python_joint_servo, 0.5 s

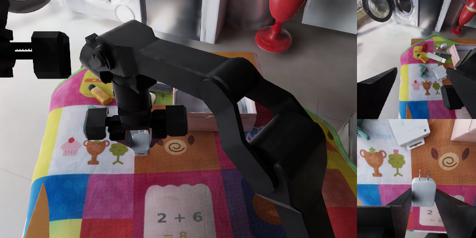R joints 42 126 110 -74 0 41, 318 56 84, 1 1 -100, 1 -100 -1, 31. L joints -1 71 73 -43 1 1, 355 219 279, 75 -4 -66, -5 -100 0, 86. Camera -18 -5 572, 63 -3 -78, -5 -100 0
right.servo_j([0.735, 2.198, 1.920, -1.284, -0.001, 0.722])
right.gripper.move(0.031)
left.servo_j([-0.025, 1.239, 1.274, -0.759, 0.016, 0.013])
left.gripper.move(0.086)

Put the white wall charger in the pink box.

right.servo_j([0.353, 2.271, 2.113, -1.406, 0.003, 0.395])
right.gripper.move(0.000)
